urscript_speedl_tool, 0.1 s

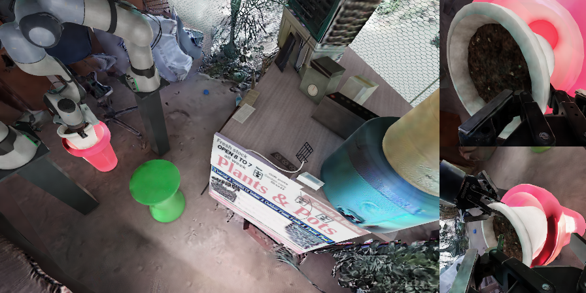R -903 1007 670, 74 62 26, -45 75 -48, 87. L -742 1067 752, -29 93 20, 66 35 -66, 24. Camera 1540, 8 83 55, 100 -10 0

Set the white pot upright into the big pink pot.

speedl(in_tool([0.000, 0.000, 0.000, 0.00, 0.00, 0.00]), a=5) # right
rq_move(0) # right
speedl(in_tool([-0.002, 0.027, 0.018, 0.09, 0.04, -0.01]), a=5) # left
rq_move(255) # left
